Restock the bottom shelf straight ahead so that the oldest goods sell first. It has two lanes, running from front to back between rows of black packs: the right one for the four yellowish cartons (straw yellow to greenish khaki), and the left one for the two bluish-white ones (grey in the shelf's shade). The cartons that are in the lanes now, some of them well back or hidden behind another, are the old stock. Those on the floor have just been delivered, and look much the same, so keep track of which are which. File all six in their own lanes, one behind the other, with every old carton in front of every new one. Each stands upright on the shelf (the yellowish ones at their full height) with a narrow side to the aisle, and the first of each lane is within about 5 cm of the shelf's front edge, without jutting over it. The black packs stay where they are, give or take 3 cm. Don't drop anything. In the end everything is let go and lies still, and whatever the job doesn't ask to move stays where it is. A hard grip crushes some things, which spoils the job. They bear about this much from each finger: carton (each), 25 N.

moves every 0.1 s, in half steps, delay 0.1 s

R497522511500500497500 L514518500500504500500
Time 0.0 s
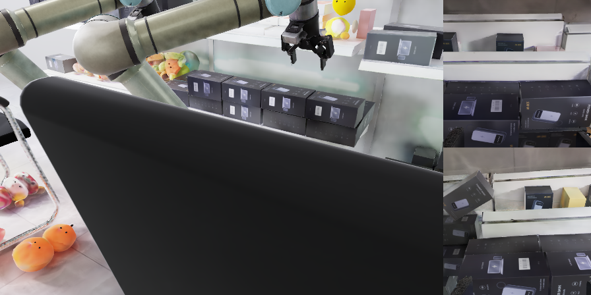C527 R568566514526589538419498559087 L447565599525588541417498556087

R495544524500500494500 L527534499500508500500
R487580545500500489500 L552566497499516499500
R484600556502500484500 L568582497499520499500
R478620567505500482500 L582600494499522499500
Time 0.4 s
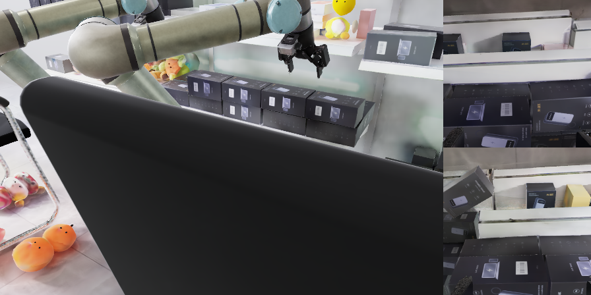C527 R567576520530587539419502559087 L453573599528588539420499561087

R477626569505500482500 L584604493500524497500
R472630567505502482500 L585608492500524497500
R471632566506502483500 L587610490500524497500
R467630561508502482500 L582602489500522500500
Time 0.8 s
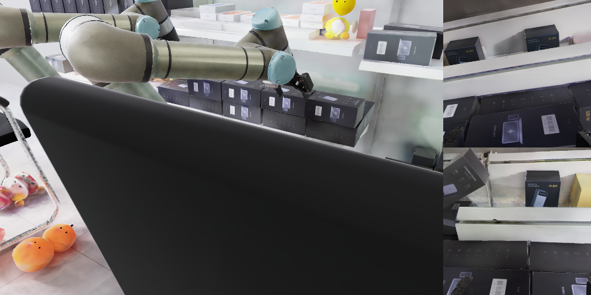C527 R562599532540582541420510559087 L469592598535587534430500572087

R466628557508500485500 L574596488501522499500
R462624550508500485500 L556574489501518499500
R462620547507500488500 L543558490501512499500
R458614542509500489500 L523528495500506500500
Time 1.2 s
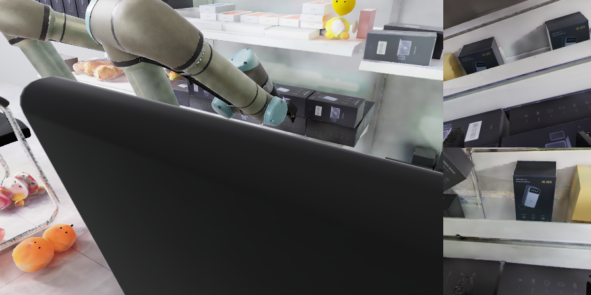C527 R556622542549575545422515560087 L481608596540587530440500580087

R459610538509500489500 L509512497
R459606533510500490500
R459604530510500490500
R462600530513500493500
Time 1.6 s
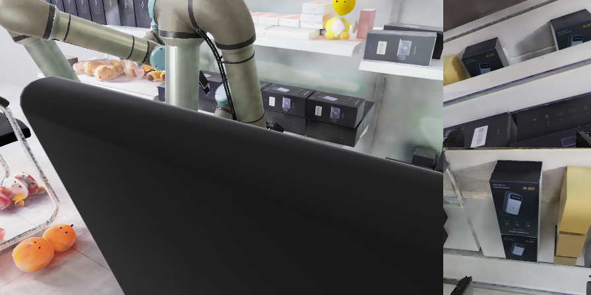C527 R549642550554568550423516561087 L483610595540587529441500581087

R465600530514498492500
R472600532520498492500
R475602532524498491500
R476610530531498490500
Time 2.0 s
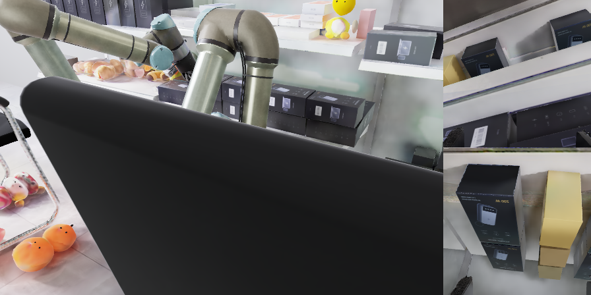C527 R543660555557559557423514562087 L483611596540587529441500581087

R476618530536496486500
R475624523542494483500
R474624519547492480500
R477602508540492484500
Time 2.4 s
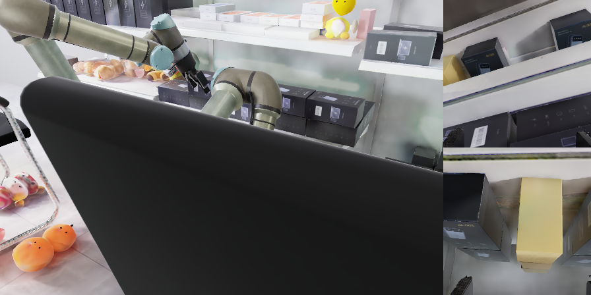C527 R539682561560537571422506563087 L483610596540587529441500581087

R481578504532492487500
R490536501516496493500
R497516500509498497500
hold
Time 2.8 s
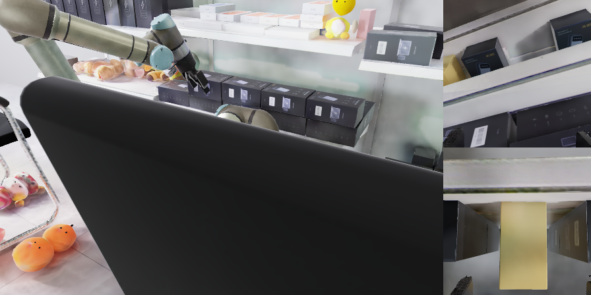C527 R536694562559519578420500560087 L483610596540587529441500581087

hold
hold
hold
R515504519499504501500
R531504539499506501500
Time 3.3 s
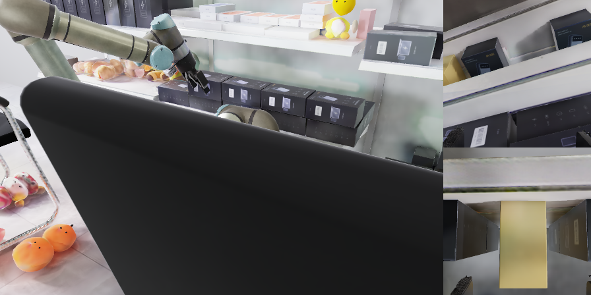C527 R536694562559519578420500560087 L483610596540587529441500581087

R554504570497512503500
R565506581496516504500
R561504577497512503500
R549502564
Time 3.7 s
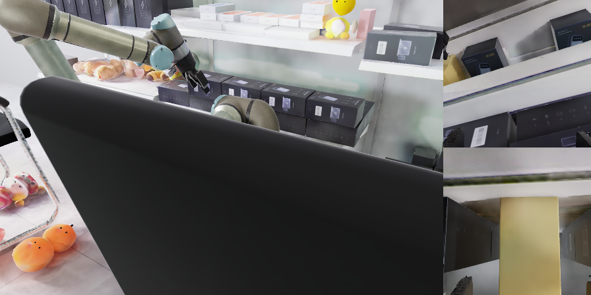C527 R546696574564522573425500566087 L483610596540587529441500581087

R533502544
R526500533
R514500517500500500470
R507498510500500500470
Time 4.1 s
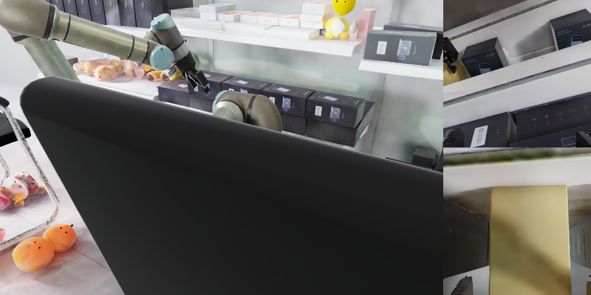C527 R552697581565523573426500567087 L483610596540587529441500581087

R501498504500500500471
R501496501500500500488
R495486494
R488476484
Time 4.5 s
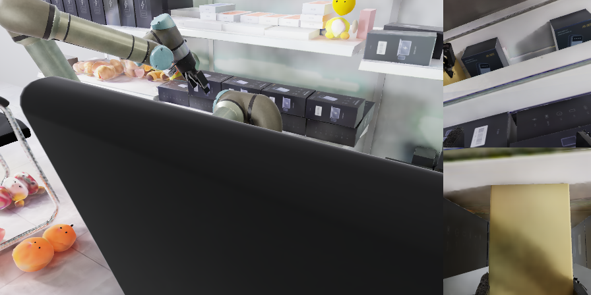C527 R552697582565523572426500567058 L483610596540587529441500581087

R478474471
R474478461
R481488474
R492496488
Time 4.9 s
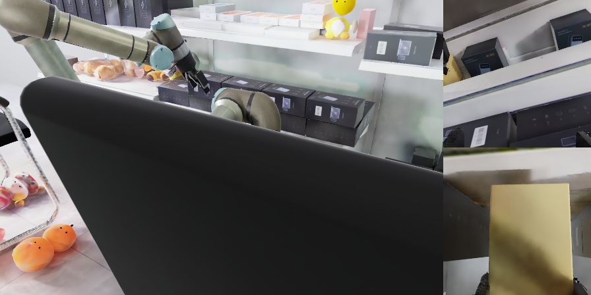C527 R549693577565523572426500567058 L483610596540587529441500581087

hold
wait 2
R492478488503498497500
R484456477506498497500
R464432446511494495500
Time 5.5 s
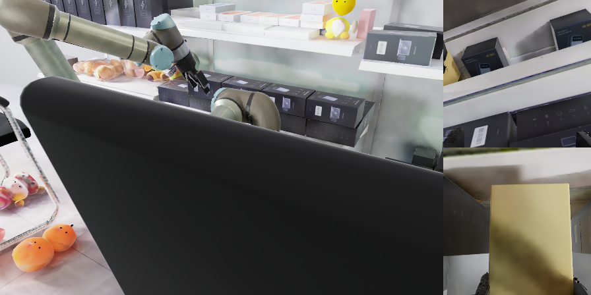C527 R547690575565522573425499566058 L483610596540587529441500581087

R450424423514492495500
R453426409516492493500
R470434410514494492500
R513446444512496492500
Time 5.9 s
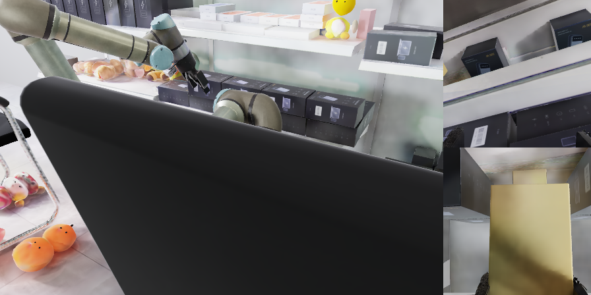C527 R539677561562512577422496563058 L483610596540587529441500581087

R543454473506496492500
R587468517502496493500
R609476540502496493500
R628488564503496494500
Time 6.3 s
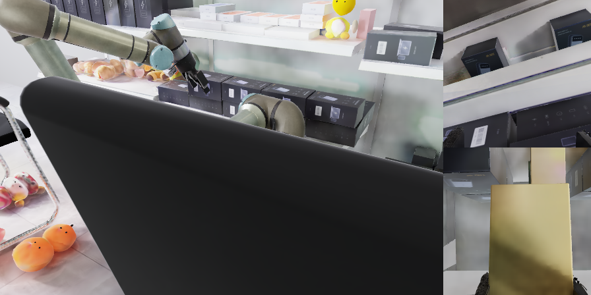C527 R549670558560507579421498561058 L483610596540587529441500581087

R629492568502496496500
R631500569496494498500
R631504567492494500500
R617514563484496507500
